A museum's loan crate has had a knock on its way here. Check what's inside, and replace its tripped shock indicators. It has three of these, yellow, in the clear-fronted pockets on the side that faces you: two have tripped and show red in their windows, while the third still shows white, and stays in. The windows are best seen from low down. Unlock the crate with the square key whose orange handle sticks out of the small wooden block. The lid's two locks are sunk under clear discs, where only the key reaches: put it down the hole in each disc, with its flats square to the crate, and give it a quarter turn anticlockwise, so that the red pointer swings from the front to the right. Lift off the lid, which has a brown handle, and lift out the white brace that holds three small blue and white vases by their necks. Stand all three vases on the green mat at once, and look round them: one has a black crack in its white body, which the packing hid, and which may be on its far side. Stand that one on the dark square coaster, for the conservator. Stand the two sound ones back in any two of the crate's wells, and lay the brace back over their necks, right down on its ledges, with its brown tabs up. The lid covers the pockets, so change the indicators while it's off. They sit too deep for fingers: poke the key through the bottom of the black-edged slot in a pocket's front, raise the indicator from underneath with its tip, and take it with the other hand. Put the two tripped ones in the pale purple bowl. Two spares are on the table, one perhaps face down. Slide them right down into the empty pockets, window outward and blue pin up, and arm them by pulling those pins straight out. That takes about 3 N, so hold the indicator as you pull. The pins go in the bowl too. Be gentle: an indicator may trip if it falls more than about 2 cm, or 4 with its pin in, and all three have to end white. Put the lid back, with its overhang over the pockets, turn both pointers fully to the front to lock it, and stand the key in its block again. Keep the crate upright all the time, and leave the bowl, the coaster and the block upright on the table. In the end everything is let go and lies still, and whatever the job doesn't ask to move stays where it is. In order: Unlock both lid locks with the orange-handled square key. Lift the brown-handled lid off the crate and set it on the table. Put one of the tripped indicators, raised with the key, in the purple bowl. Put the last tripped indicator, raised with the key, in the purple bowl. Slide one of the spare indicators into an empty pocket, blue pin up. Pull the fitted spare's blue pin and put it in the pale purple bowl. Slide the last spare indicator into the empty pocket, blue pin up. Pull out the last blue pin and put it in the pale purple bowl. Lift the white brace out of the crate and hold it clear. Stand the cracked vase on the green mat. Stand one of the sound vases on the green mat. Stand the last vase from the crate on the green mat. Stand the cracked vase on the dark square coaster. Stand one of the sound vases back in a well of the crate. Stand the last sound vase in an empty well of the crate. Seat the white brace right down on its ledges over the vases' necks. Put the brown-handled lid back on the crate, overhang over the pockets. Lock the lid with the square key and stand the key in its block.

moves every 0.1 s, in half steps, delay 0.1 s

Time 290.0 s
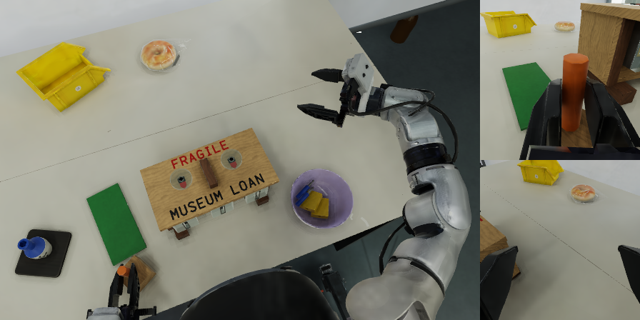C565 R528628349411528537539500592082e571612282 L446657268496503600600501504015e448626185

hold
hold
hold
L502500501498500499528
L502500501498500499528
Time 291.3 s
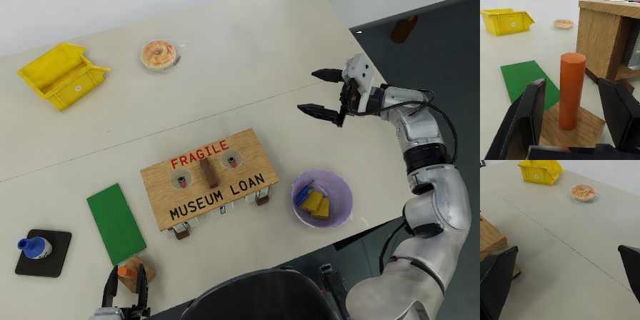C565 R528628349411528537539500592082e571612282 L446658267496505600600500504041e448625184

L498488476
L501480468
L502472467
L503458469506502502500
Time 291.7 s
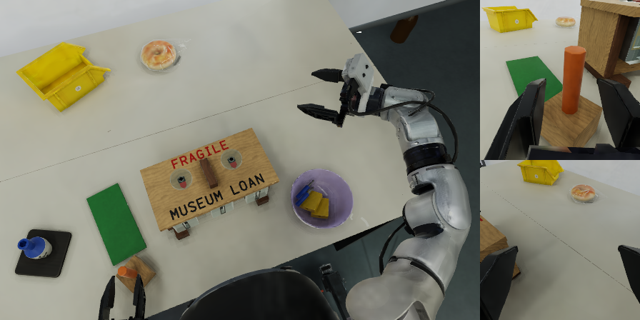C565 R528628349411528537539500592082e571612282 L446657262495506600600500505041e448621182

L503446474508502503500
L502440482506500502500
L500440489
L499452497506500502500
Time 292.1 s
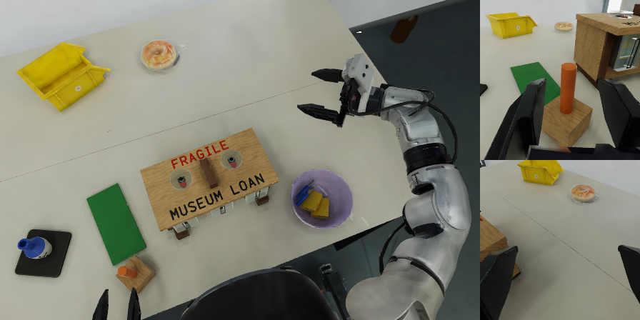C565 R528628349411528537539500592082e571612282 L447649257496506600600501504041e448613179

L498464499506500500500
L496480499
L498490499
L496496501
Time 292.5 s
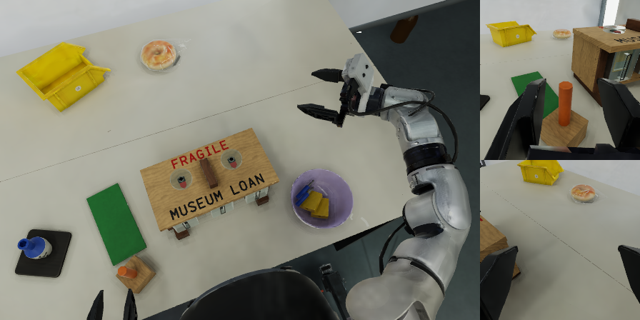C565 R528628349411528537539500592082e571612282 L447644257497504600600501503041e447608179

L498498499
hold
hold
hold
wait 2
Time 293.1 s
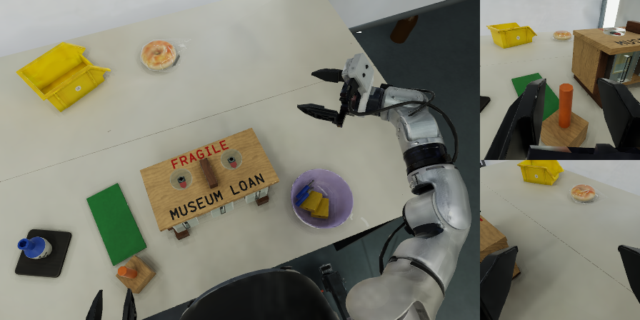C565 R528628349411528537539500592082e571612282 L447643257497503600600501503041e447608179

hold
hold
hold
hold
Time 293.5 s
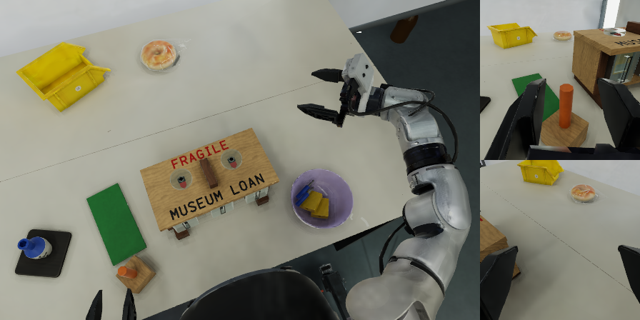C565 R528628349411528537539500592082e571612282 L447643257497503600600501503041e447608179

hold
hold
hold
hold
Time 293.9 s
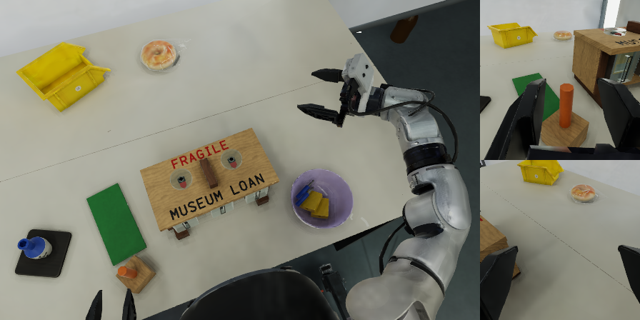C565 R528628349411528537539500592082e571612282 L447643257497503600600501503041e447608179

done
